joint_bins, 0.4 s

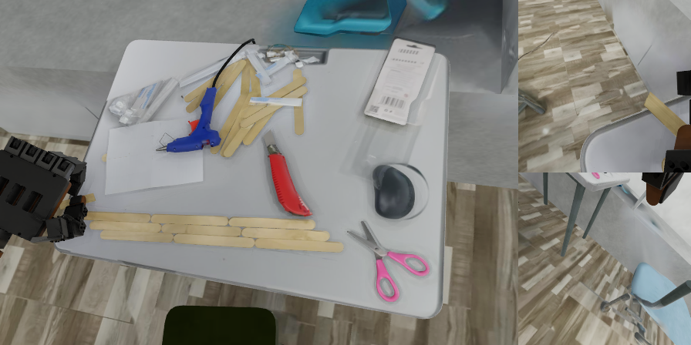R joints 85 -98 57 70 -104 -126 -42, 335 -560 118, 79 -1 -61, 3 100 1, 150, tips -94 -46 167, -184 -207 116, -161 -231 111, -38 -91 42, -19 -109 35. L joints -138 -56 8 68 -132 68 -117, 623 340 12, 16 16 -97, 91 37 21, 10, tips -97 84 138, -81 91 135, -54 105 135, -37 91 43, -18 109 35. Camera 435 -242 727, 34 28 -90, 21 -95 -22

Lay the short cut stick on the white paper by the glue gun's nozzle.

128 128 128 128 128 128 128 255 128 128 128 128 128 128 128 128 128 128 128 128 128 128 128 133 128 120 126 134 125 129 17 128 128 128 128 128 128 128 128 128 128 128 128 128 128 128
